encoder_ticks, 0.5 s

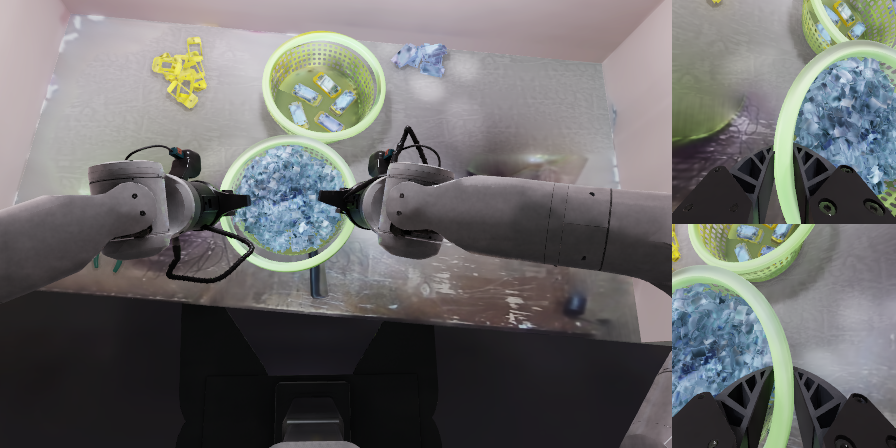R joints -7 -48 -26 -111 146 -2 -49, 392 -60 120, 33 22 -92, -10 -96 -26, 14. L joints 23 -30 5 -114 -132 17 48, 396 145 119, 32 -23 -92, 4 -97 26, 17. Camera 150 1 869, 27 -5 -96, -1 -100 4
1969,1503,1757,786,3704,2022,1492,14,2315,1707,2108,752,543,2239,2592,17

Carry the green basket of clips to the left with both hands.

1957,1434,1777,829,3725,2003,1474,0,2339,1750,2073,777,566,2294,2553,0
